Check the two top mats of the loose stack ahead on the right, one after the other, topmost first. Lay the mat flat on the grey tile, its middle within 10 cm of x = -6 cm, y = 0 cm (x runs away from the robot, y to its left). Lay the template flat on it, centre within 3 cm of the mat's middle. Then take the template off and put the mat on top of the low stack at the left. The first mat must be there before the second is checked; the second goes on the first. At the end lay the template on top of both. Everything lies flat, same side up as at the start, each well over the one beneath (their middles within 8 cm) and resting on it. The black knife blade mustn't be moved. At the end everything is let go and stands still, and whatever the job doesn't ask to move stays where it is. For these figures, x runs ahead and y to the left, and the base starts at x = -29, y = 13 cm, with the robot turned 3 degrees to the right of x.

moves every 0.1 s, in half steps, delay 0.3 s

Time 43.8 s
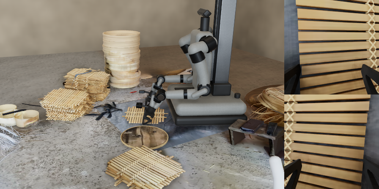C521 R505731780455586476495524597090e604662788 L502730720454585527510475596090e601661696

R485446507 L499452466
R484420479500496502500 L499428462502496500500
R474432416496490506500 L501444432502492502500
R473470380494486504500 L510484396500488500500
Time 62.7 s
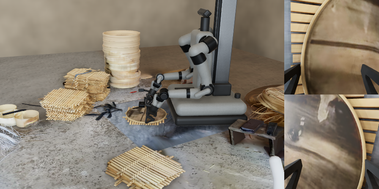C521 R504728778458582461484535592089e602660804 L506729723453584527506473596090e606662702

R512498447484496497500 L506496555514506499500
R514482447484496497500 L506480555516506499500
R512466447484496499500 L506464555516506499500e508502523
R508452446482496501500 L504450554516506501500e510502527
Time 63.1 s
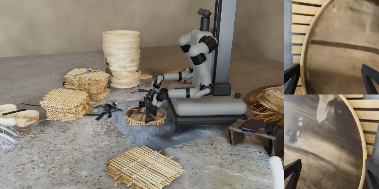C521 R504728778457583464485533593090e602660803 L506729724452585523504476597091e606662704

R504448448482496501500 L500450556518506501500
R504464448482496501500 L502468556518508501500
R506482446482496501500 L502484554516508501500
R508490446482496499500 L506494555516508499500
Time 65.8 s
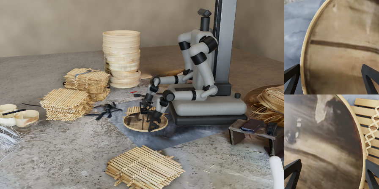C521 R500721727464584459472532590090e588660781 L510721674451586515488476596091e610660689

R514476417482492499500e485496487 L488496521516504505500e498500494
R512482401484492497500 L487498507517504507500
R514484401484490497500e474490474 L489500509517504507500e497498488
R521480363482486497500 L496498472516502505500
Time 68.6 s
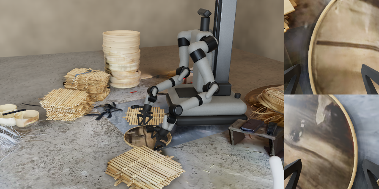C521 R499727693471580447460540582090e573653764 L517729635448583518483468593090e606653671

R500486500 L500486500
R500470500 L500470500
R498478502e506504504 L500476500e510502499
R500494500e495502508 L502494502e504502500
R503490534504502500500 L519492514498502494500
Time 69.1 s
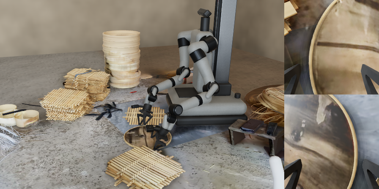C521 R499725693471580447461541582090e574653764 L517727635447583518483468593090e606652671

R505492535e514514527 L519492514498502494500e518502501
R496494520e500506520 L509498507e510502501
R506490531502504500500 L517492507496502494500
R505490585506510502500 L536494521491508489500
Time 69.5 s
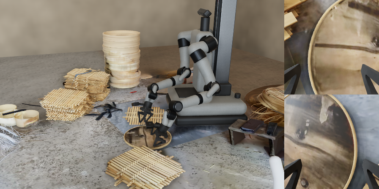C521 R500722696471580447461541583090e576655767 L517723636447583519484469594090e608652671

R504496625506516502500 L550502530487514485500
R519520642508516499500 L561518535485514481500
R525522638508514499500 L562518533483514481500
R520514634508514499500e567518535 L557514537483514483500
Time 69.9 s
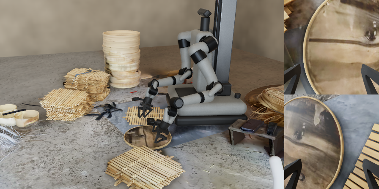C521 R499716706467579448464540584090e580657773 L520720639451585518487472595090e612652671

R514508633506516500500e564512527 L559514535483514481500
R516508628506516500500 L559514535483514481500
R520510626504514498500 L558512533485514483500
R518508630504514498500 L558512531485514483500
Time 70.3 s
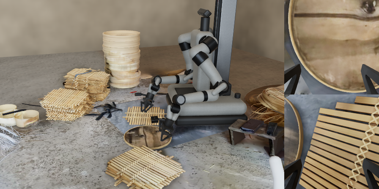C521 R501719734461581457474536590090e592661784 L530721646462591515494482598090e620651671

R516506630504514500500 L558512533483514483500
R516506624504514500500 L556512532483514483500
R517508620506514500500 L556510530485514483500
R513524583504510500500 L541526519487510487500
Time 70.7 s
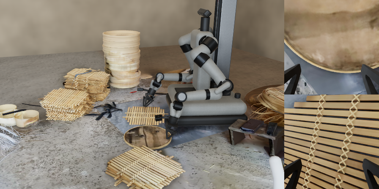C521 R503719761456582464485533593090e601662792 L541723653473596510503490600090e627649670

R508540553 L525542512491508491500
R507540519 L510546503494502496500
R505534508 L498538494494500500500
R498516502 L483522493494500502500
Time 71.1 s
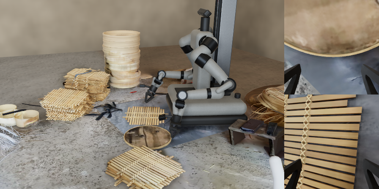C521 R505721783452583470493530595090e607661798 L549727660483598505511497599090e630648670

R500510502 L482516499
R498504502 L476506498
L474502498e477504492
R500504502 L472500500
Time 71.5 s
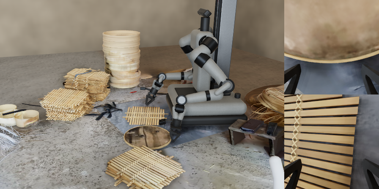C521 R506727784453583470493531595090e607661799 L549734660485599504512497599090e627649670

L470498500
L468498500
L466498501
L464500501
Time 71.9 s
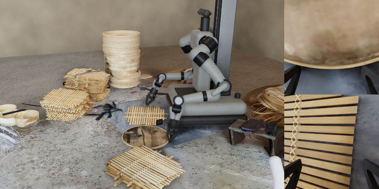C521 R506727784453583470493531595090e607661799 L544734660484599503512498599090e623650669

L464500501
L464500499
L464500497
L462500497
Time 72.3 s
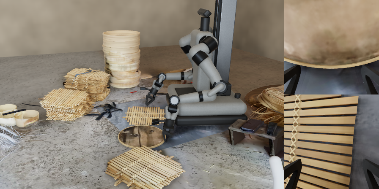C521 R506727784453583470493531595090e607661799 L538734661484599504512498599090e617650669

L462498499
L462498499
L462500499
L462500499
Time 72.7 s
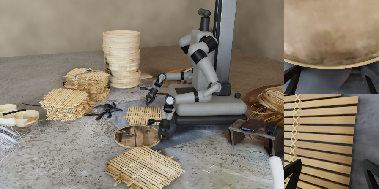C521 R506727784453583470493530595090e607661799 L531734661484599504512498599090e611651669

L462500501
L462498501
L462498501
L460498501
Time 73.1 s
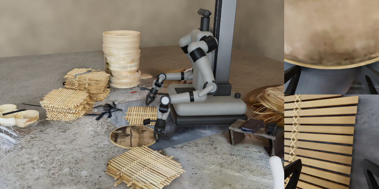C521 R506727784453583470493530595090e607661799 L525734662485599504512498599090e604651669

L460500503
L460500503
L459498505
L484486505
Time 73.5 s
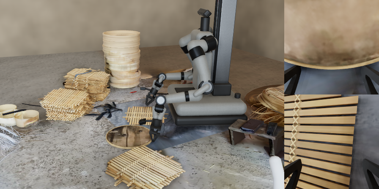C521 R506727784453583470493530595090e607661799 L518734661485599503511499599090e597650669

L508472503
L523458520504500504500e541502485
L534454533506498504500e551506490
L510470575511500511500
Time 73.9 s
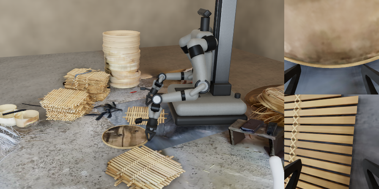C521 R506727784453583470493530595090e607661799 L512732662483599503512499599090e593650670

L485492611519500516500
L475502635525498518500
L469498644527498520500
L465496638525496520500
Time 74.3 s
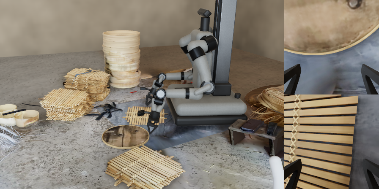C521 R506727784453583470493530595090e607661799 L514723671477597509512493599090e600651671

L466496634523496520500
L471498620521498520500
L474502602517498517500
L486520555509496509500
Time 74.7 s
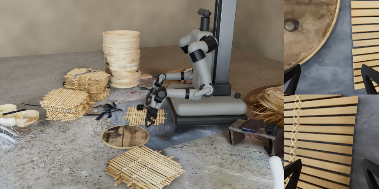C521 R506727784453583470493530595090e607661799 L508723698464590526512477597090e602658683

L496536522
L502526502
L502510500
hold
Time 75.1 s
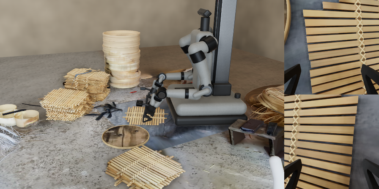C521 R506727784453583470493530595090e607661799 L503724716456582536514467593090e603660692

hold
hold
hold
hold
hold
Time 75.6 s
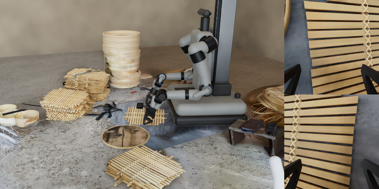C521 R506727784453583470493530595090e607661799 L504727716456583535513467594090e603660692

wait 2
R500510498 L500510500
R500518496 L502518500
R500518494 L504522502
R497510492 L506518506
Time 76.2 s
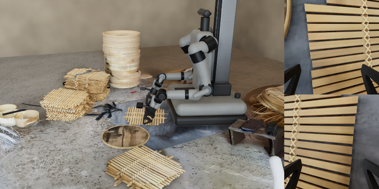C521 R506727784453583470493530595090e607661799 L503727716455583535513468594090e602660692

R495502488 L503510514
R495500482 L503508518
R496500478 L504508520
R496500480 L504506520
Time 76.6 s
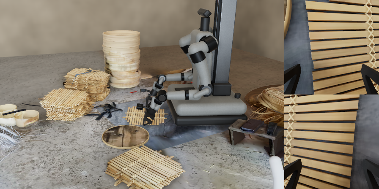C521 R507730784453583470493530595090e607661799 L504729716455583534513469594090e602661693

R496500476 L504506524
R496500470 L506508531
R497498464 L507508535
R496500468 L507508535
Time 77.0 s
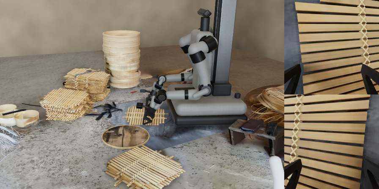C521 R506730780453583470493530595090e606661797 L503729720455582534514468594090e602661695

R498500478 L506508523
R499500484 L505508514
R496500494 L504508502
R494498494 L500506500
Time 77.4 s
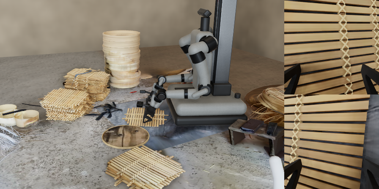C521 R506730774453583470493530595090e606662795 L503729726455582535514468594090e602661698

R483488493 L488494499
R471476492 L478484498
R465444491 L474454498
R468420494 L476430498
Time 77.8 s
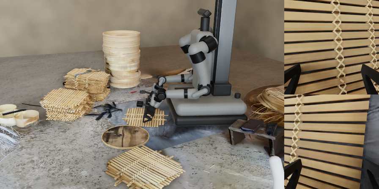C521 R506730773453583470493530595090e605662794 L503728727455582535513468594090e601661699

R470410496 L478418500
R472414496 L476420498
R478434500 L484440499
R482450497 L490458501
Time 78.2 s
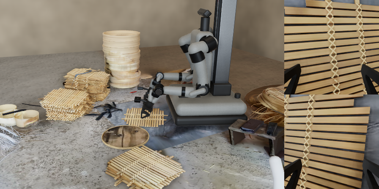C521 R501720772454584470492530595090e601662793 L499718727456583534514469594090e598661699

R492476499 L498482502
R496490500
L502504500
L504504500
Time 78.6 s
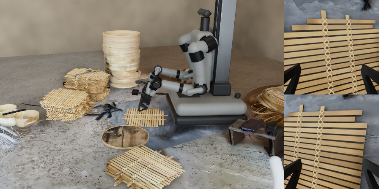C521 R498708771453583470492530595090e598662791 L495707727455582534514469594090e595661701

L504504500
L502504500
hold
hold
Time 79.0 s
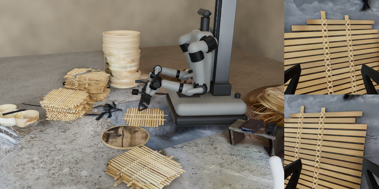C521 R497708771453583470493530595090e598662791 L495707727455582534514468594090e595661701

hold
hold
hold
hold
